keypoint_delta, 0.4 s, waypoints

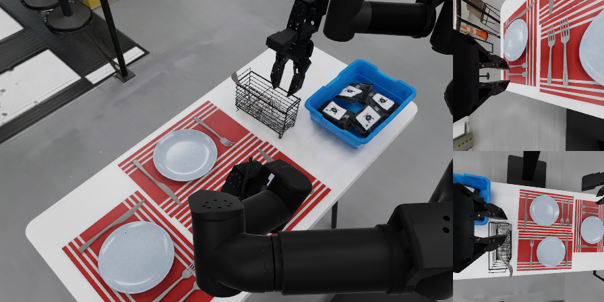R 154 837 837, -16 97 -18, -74 0 67, 43. L -54 932 378, -38 84 -39, 71 -1 -70, 33. Camera 1059, -1 80 59, 100 1 0

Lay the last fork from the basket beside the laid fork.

R499501499504500497497500503 L502491503501500499496499505
